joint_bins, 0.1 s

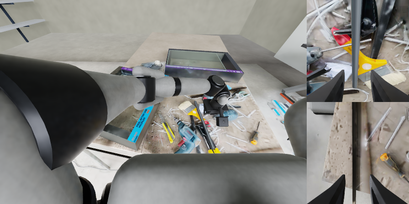R joints -22 128 -52 -107 12 -41 -45, 236 -479 188, -2 25 -97, 100 4 -1, 31. L joints -58 -16 -76 -69 -45 -11 -78, 434 -241 122, 20 0 -98, 0 100 0, 33. Torso joints 678. Base. Camera 63 61 588, 70 -1 -71, -1 -100 0

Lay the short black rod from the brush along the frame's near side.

128 128 128 128 128 128 128 87 133 125 124 133 124 128 131 97 128 128 128 128
